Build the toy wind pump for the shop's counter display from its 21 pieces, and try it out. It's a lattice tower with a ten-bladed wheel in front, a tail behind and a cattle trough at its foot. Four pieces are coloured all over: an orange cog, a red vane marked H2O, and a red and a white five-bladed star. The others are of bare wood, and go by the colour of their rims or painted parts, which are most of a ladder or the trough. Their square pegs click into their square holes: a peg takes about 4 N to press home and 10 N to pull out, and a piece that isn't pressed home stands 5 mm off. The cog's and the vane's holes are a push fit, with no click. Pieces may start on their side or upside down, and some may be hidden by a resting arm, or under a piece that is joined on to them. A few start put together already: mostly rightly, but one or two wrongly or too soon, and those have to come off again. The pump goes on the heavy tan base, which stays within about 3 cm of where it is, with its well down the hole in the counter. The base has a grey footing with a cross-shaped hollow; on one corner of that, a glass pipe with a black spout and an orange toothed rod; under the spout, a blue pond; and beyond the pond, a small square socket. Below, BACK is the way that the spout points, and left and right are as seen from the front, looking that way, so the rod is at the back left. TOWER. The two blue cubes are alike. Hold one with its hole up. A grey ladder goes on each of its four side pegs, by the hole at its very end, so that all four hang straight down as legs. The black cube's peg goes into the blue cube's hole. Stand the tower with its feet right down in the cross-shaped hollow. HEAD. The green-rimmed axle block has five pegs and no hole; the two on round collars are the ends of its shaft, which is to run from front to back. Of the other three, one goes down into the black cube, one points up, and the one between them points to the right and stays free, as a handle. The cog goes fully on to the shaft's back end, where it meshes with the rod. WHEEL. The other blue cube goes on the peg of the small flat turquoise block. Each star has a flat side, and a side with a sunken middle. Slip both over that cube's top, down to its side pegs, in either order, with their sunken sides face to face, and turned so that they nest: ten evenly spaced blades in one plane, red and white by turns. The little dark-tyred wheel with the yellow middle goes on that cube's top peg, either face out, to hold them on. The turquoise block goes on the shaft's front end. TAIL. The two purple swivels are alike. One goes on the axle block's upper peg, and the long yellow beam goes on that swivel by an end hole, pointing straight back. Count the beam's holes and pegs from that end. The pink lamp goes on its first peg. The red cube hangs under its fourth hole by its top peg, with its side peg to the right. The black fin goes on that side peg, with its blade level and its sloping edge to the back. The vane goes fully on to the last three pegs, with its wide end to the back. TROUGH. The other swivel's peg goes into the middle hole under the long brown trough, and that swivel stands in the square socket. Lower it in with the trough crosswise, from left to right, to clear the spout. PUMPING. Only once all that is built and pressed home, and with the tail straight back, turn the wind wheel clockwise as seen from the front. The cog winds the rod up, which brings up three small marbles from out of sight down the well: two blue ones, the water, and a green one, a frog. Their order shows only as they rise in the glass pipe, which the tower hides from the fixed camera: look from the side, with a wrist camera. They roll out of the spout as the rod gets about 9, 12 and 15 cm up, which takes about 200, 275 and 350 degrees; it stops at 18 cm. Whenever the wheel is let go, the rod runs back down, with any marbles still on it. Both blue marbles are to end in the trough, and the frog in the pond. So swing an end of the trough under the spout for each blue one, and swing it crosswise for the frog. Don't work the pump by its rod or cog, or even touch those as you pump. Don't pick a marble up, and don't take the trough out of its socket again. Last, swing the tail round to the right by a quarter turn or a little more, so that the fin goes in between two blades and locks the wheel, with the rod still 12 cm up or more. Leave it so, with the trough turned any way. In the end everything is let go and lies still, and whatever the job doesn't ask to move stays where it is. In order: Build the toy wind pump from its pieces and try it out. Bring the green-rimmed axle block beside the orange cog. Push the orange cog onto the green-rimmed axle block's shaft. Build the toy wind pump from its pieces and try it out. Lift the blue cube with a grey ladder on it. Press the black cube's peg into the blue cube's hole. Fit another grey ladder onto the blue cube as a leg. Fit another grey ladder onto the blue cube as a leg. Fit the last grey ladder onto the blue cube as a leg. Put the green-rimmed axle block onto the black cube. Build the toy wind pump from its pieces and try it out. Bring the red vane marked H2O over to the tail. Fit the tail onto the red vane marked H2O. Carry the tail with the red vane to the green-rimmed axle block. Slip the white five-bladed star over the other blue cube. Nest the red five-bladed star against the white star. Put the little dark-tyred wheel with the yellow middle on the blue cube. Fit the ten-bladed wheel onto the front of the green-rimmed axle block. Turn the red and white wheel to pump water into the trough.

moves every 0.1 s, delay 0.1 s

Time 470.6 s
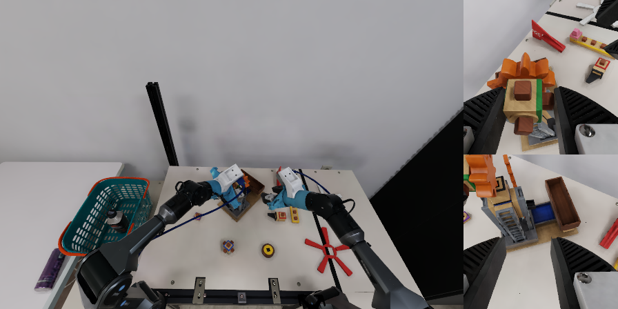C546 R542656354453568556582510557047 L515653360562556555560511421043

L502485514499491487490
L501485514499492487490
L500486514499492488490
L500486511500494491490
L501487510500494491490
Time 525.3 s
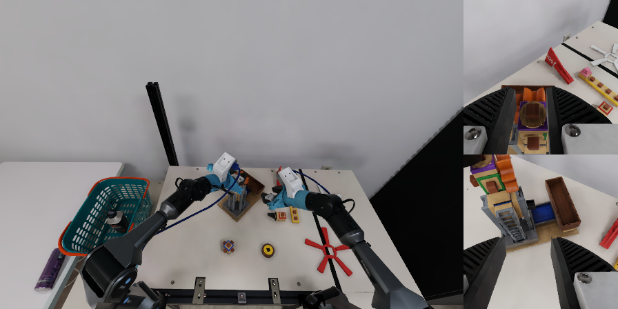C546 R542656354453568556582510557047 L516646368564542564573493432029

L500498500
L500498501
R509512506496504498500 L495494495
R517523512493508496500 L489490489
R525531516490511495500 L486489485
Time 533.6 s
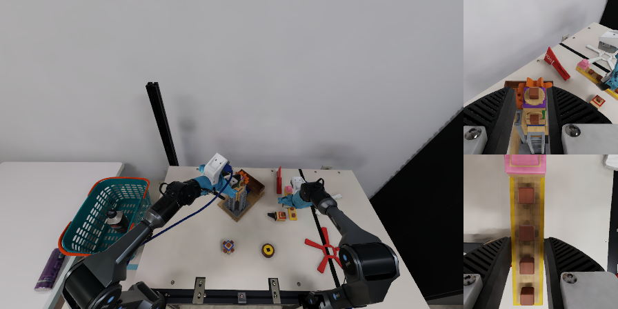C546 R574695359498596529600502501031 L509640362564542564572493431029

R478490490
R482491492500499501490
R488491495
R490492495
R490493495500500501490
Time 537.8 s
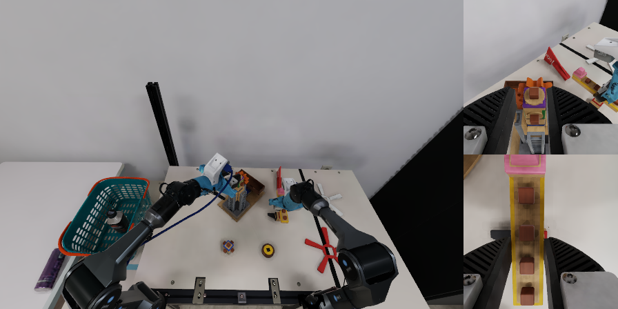C546 R567695357497597526600504499031 L509640362564542564572493431029

R503512505
R503513504
R503515503
R502514501
R501513500
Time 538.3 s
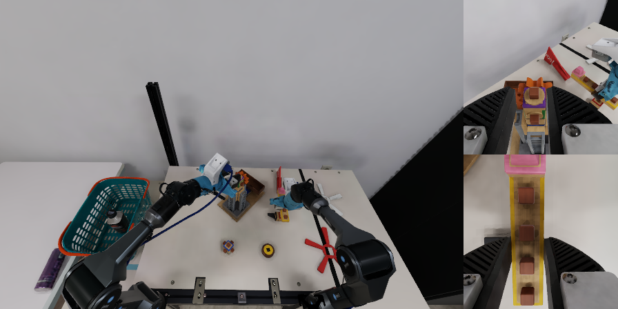C546 R568697359497596527600504499031 L509640362564542564572493431029

R500511500
R500510500
R500509500
R500509500
R500509500
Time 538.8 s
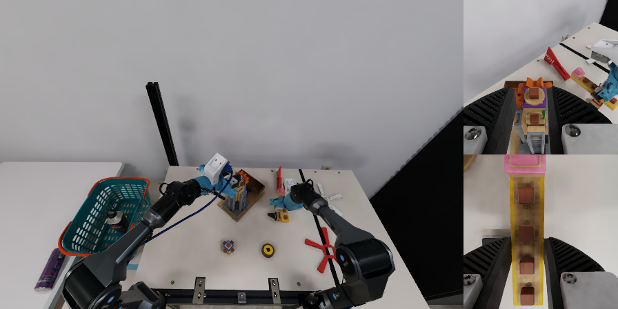C546 R568698359497596526600504499031 L509640362564542564572493431029

R500508500
R500508499
R500508499
R500508499
R500508500
R500508500
R500506500
R500505499
R500505499
R499505499
R499505500
R499505500
R499505500
R499505500
R499505500
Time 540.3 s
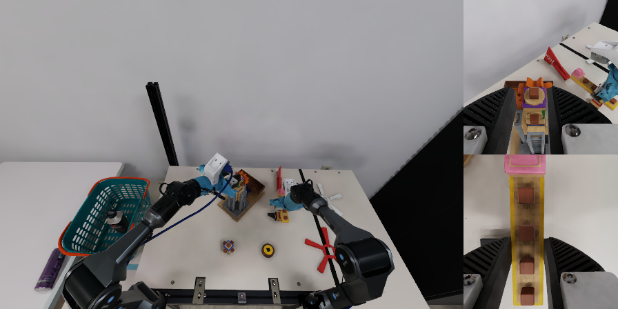C546 R568699359497597526600504499031 L509640362564542564572493431029

R500504499
R500503499
hold
hold
hold
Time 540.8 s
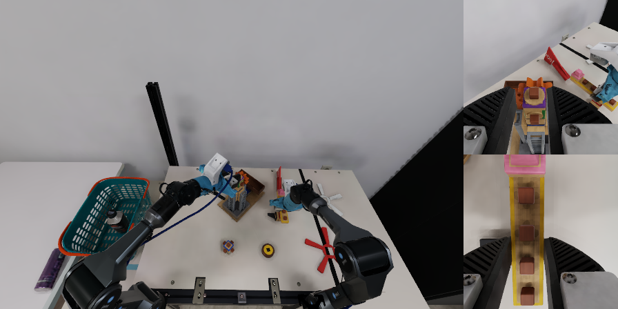C546 R568700359496597526600504499031 L509640362564542564572493431029

R501501500
R501502500499501500490
R501503500
R500503500
R500503500
R500503499
R500503499
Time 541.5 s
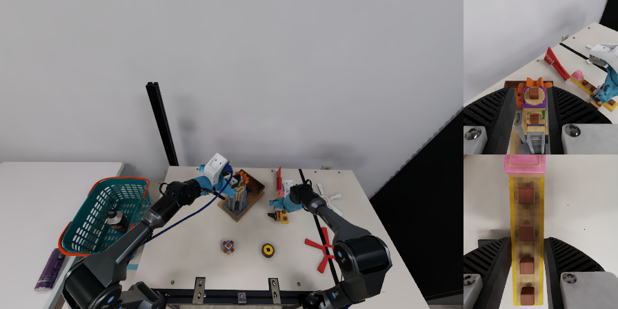C546 R568701359497597525600504499031 L509640362564542564572493431029

R501503498
R501503499
R501503498
R501502499
R501502498
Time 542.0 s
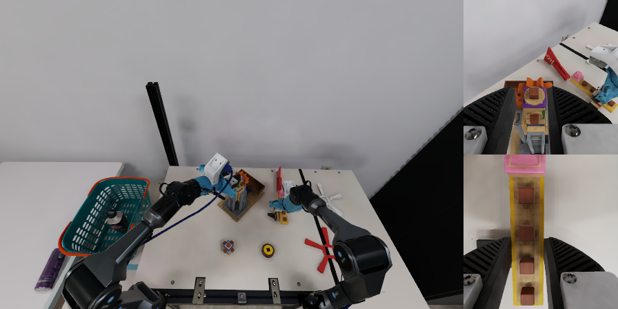C546 R568702358496597525600504499031 L509640362564542564572493431029

R501502498
R501502498
R501502498
R501502498
R501501498
R501501498
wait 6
R501500499
R501500500500500499490
R501503498
R501505497499500499490
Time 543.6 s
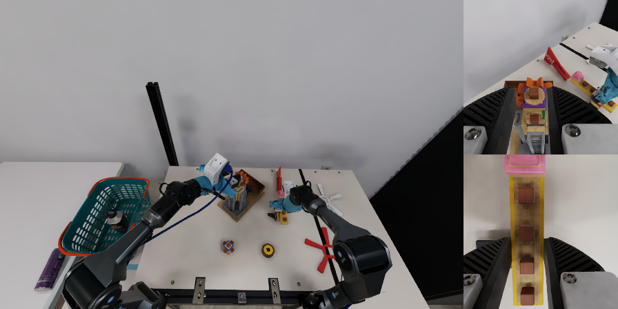C546 R568702358496597526600504497031 L509640362564542564572493431029

R501507495498499499490
R502508494497499499490
R502510492496499498490
R502511491495500498490
R502511490495500498490
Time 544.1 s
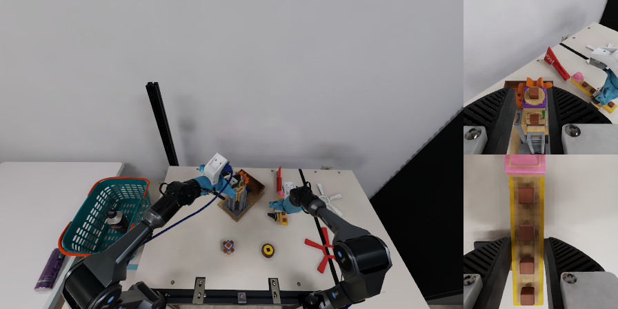C546 R568703358496597526600505497031 L509640362564542564572493431029

R503513489494499498490
R503513489494499498490
R503513489494499498490
R503513489494499498490
R503513489494499498490
R502508493496499498490
R501504497498499499490
R500501499499499499490
R500497502501499499490
R500497503
R499496503502499500490
R500496503
R500496503
R499496503
R499496503
R500496503
R500496503
R499496503
R500496503
R500496503
R499496503
R500496503
R500496503
R499496503
R499496503
R500496503
R500496503
R500496503
R500496503
R499496503
R500497503
R500497503
R499497503
R500497503
R499497503
R499497503
R500497503501499500517
R500497503501499500517
R500496503501499500514
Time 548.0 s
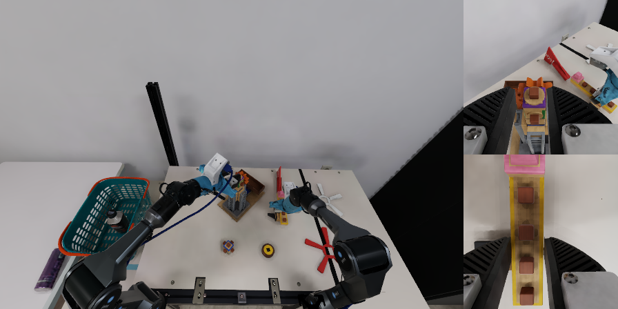C546 R568703358496597526600504497045 L509640362564542564572493431029

R499497503
R499497502
R499497502
R499497502
R499488500
R499480497
R499470498502500500500
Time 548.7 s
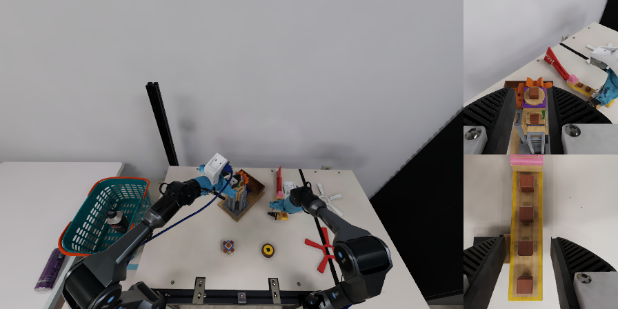C546 R569702357497597526600504498046 L509640362564542564572493431029

R497463501
R497462520506502503500
R497463537509504504500
R500471545509505505492
R504481546507506504492
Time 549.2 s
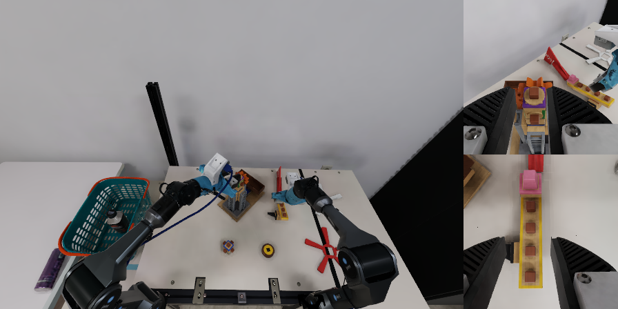C546 R569687366495593535600507495044 L509640362564542564572493431029

R506489544505507503495
R504494530503505502500
R503503529500504501500
R504511533499503500500
R505515536498502499500
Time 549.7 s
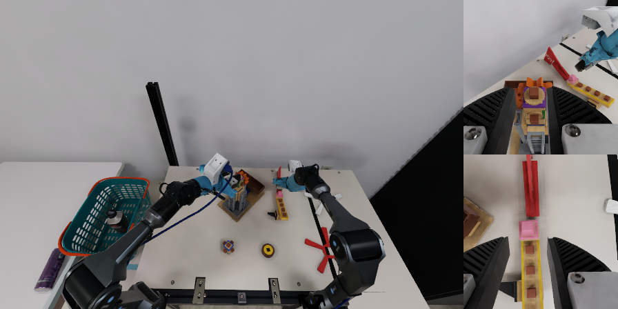C546 R572687381496592539599509489039 L509640362564542564572493431029

R504511525
R501513517497500499500
R499514512496498498500
R498516511496498498500
R498515509497497498500
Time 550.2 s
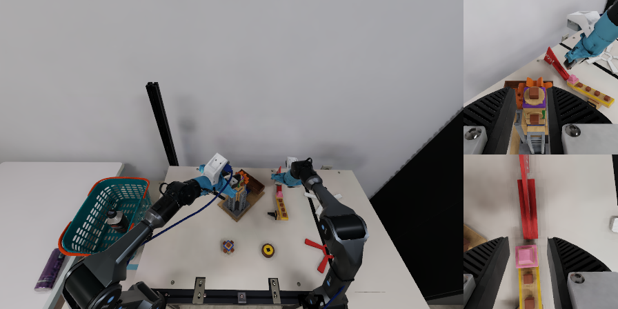C546 R572694388497594535599507488039 L509640362564542564572493431029

R498512508497497498500
R498509508498497498500
R498507507499498498500
R498505506
R497505505499498499500
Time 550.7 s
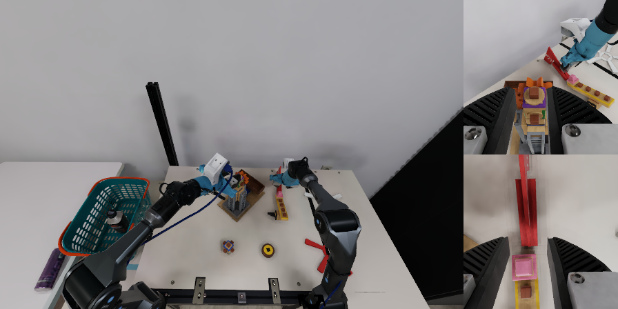C546 R573698390498595532599505490039 L509640362564542564572493431029

R496505506499498499500
R496505505
R497503503
R497501502
R497500503
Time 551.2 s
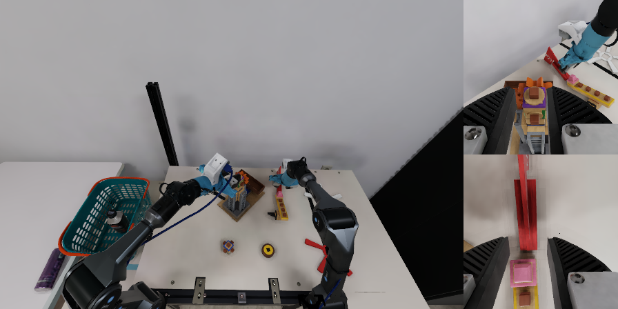C546 R573700391498595531599505491039 L509640362564542564572493431029

R497500503
R497500503
R497499503
R497499503
R497499503
R497499503
R497499503
R497499502
R498499501
R498499501
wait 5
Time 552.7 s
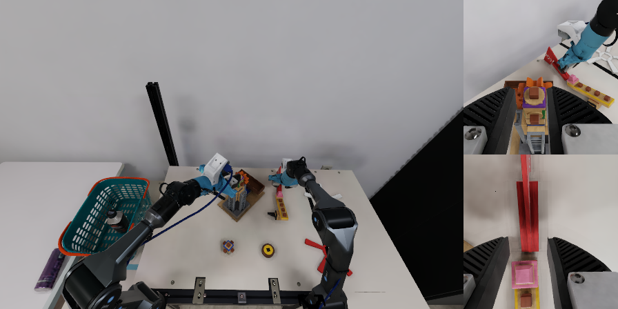C546 R572700392498595531600504492039 L509640362564542564572493431029

hold
hold
hold
R501508501499499500500
R501516503
R500514503
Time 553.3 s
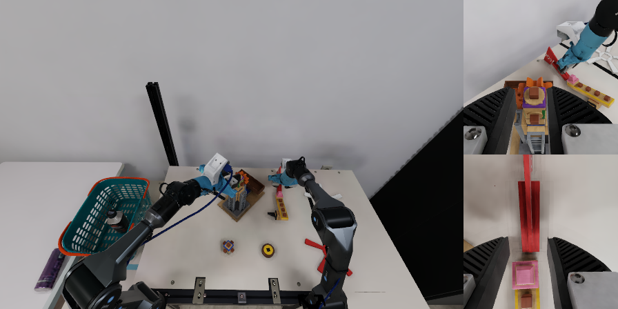C546 R572702392499595530600504493039 L509640362564542564572493431029

R500514505
R500514504
R500515504
R501514503
R501512503
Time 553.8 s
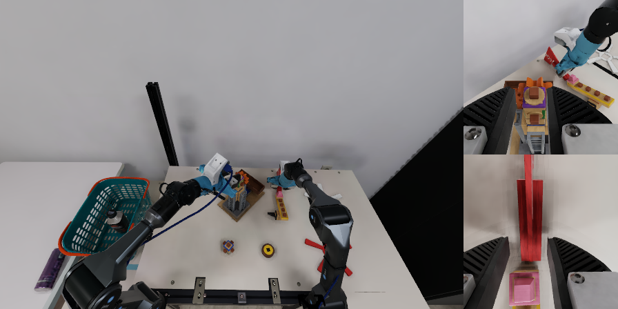C546 R571707393498596530600504494039 L509640362564542564572493431029

R501511503
R501510503
R501510503
R502508502
R502506501
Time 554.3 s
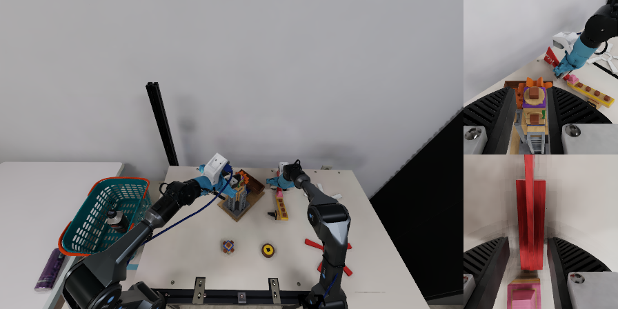C546 R571710394498596530600504494039 L509640362564542564572493431029

R502504501
R502503501
R502503500
R502502500
R502502501
R502502500
R502502500
R502502501
R502502501
R502502500
R502502501
R502502501
R502502501
R502502500
R502502501
R502501500
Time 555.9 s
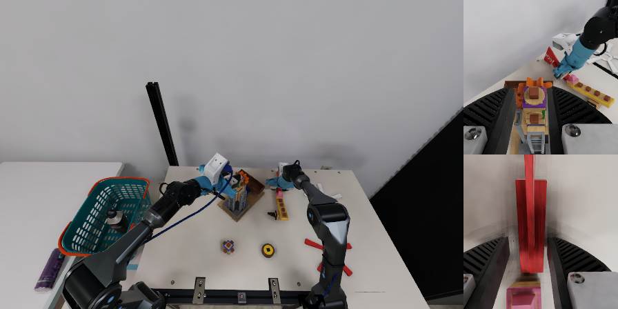C546 R571711394498595530600504494039 L509640362564542564572493431029

R502501500
R502501500
R502501500
R502501500
R502501500
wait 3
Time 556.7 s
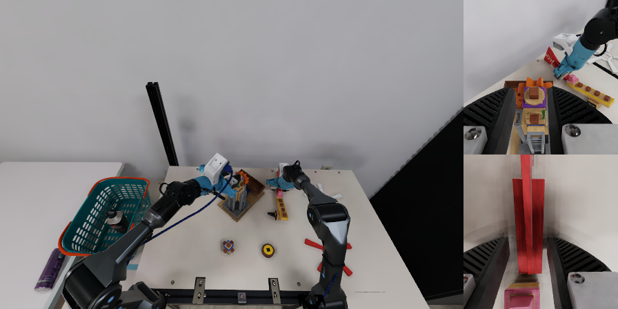C546 R572711394498595530600504494039 L509640362564542564572493431029

hold
R501499500500501499461
R500499500500500499461
R500499500500500500476
R499499500500500500477
R499499500500500500477
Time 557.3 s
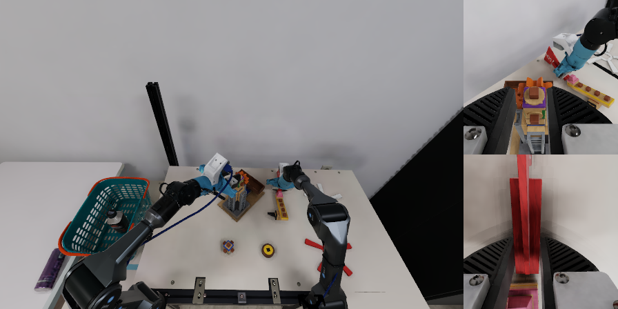C546 R572711394499595530600503493023 L509640362564542564572493431029

R499499500500500500477
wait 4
R499491500
R499482500
R504471500501499499490
R509462500502499498490
R521462501504498494490
R534466501506497491490
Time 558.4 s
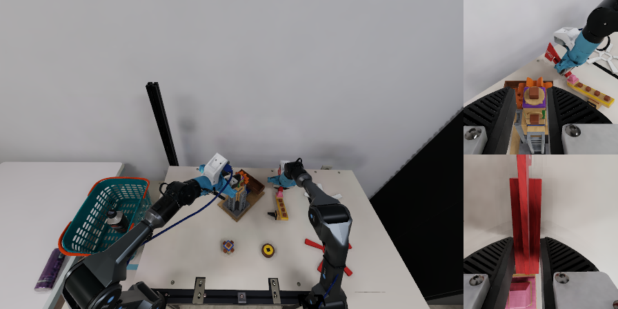C546 R574703394501595530600501494023 L509640362564542564572493431029

R540472501506497489490
R543475499506496488490
R542477498506495487490
R542476499507494487490
R531480500506496490490
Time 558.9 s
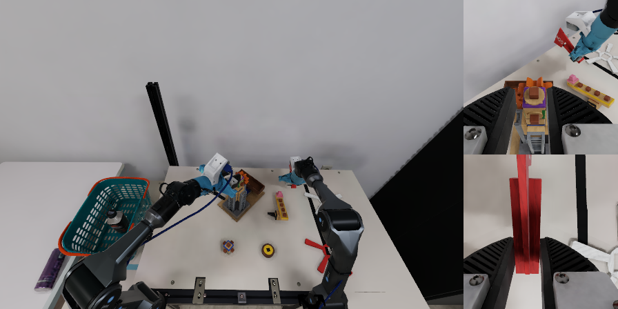C546 R590695392514592536599485499023 L509640362564542564572493431029

R531478500506496490490
R533476498506495488490
R538473497506494486490
R529477499505495490490
R529476498505495489490
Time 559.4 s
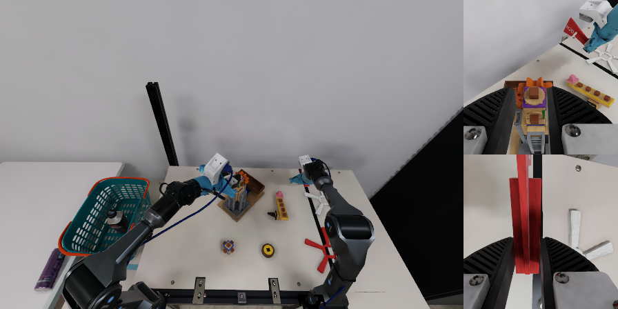C546 R603687391526587542595470504023 L509640362564542564572493431029

R531473497506494487490
R535470495506493485490
R537467494507492484490
R536465494507492483490
R531468494506493485490
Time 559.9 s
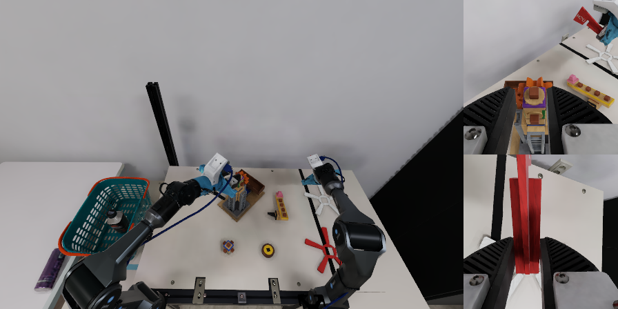C546 R616678388537579549587452510023 L509640362564542564572493431029

R529466494506492484490
R528463492505491482490
R523468494505492485490
R522465493505491483490
R522462491505490481490
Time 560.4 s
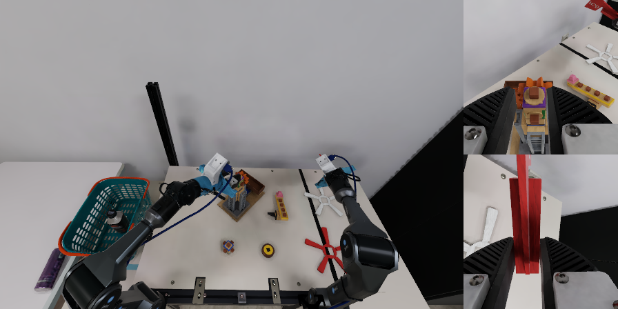C546 R626666384547567557574434516023 L509640362564542564572493431029

R516470493504492485490
R513468493504491485490
R512465492505490483490
R510460491505488480490
R507458491505486478490
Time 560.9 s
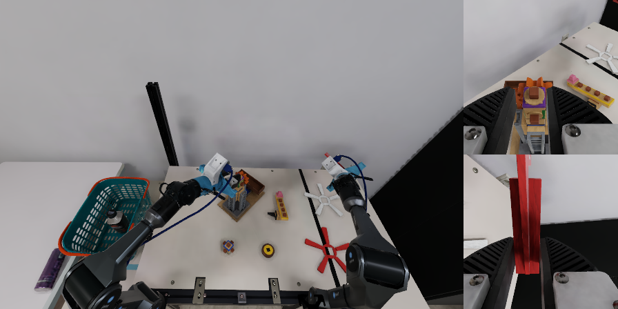C546 R632654381553553566554419522023 L509640362564542564572493431029

R500459491504485478490
R495461492504485478490
R489464493504484479490
R485466493504484480490
R478470494504483481490
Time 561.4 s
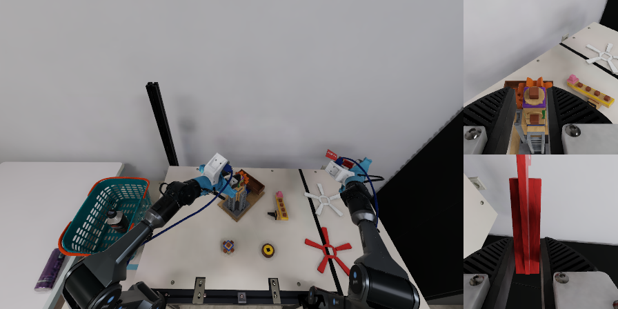C546 R630640378550535579522406528023 L509640362564542564572493431029

R473472495504482482490
R466477495504481483490
R462480495504480484490
R457485496504479487490
R455489496503479490490
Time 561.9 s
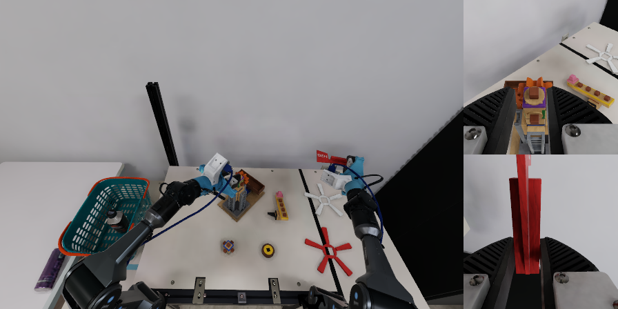C546 R616633376533522592493404526023 L509640362564542564572493431029

R464492497502484493490
R464496496502485496490
R460498495502485498490
R459499495502485499490
R457500494501484500490
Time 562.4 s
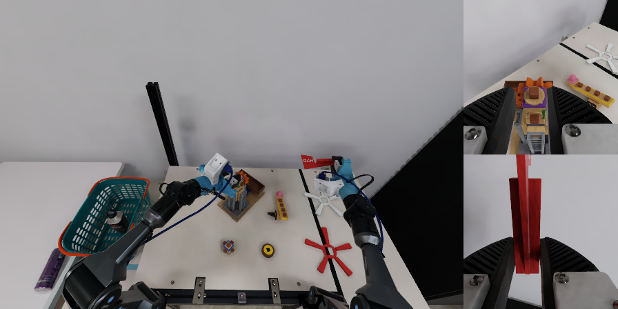C546 R601633376513520597480405522023 L509640362564542564572493431029

R455502494500483501490
R455504493500483502490
R454506492499483504490
R455507491498484505490
R458506490498485505490
